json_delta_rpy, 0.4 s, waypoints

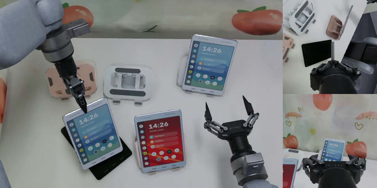R 422 -212 179, 95 16 -26, 17 -98 2, 102. L 388 171 190, -58 -26 -77, -64 -45 62, 7. Camera 94 18 1256, 30 0 -95, 0 -100 0

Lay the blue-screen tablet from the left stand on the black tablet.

{"left": {"position": {"x": -30.7, "y": 22.9, "z": -39.1}, "rotation": {"roll": -8.4, "pitch": 3.2, "yaw": 7.0}, "grip": 0.00}}
